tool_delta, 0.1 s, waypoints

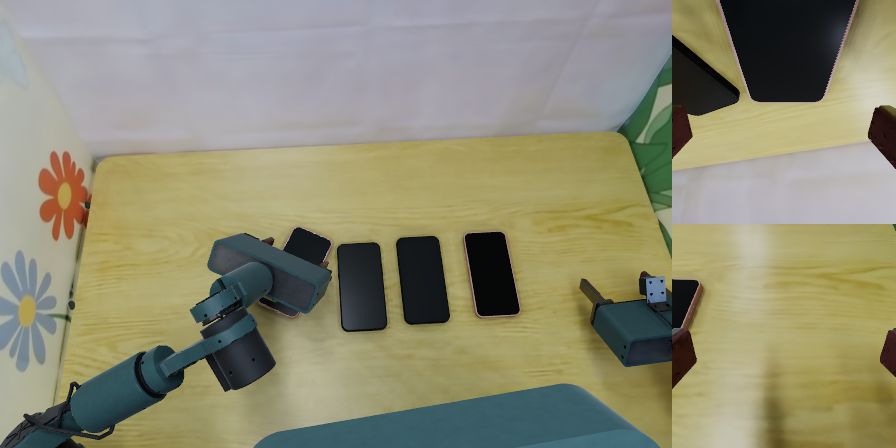R 421 777 245, -13 62 77, 99 4 13, 86. L -64 795 296, 24 83 51, -91 0 42, 86. Camera 870, 0 91 40, 100 0 0

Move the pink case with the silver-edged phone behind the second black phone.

R501500500500500500500 L509502517500498500500
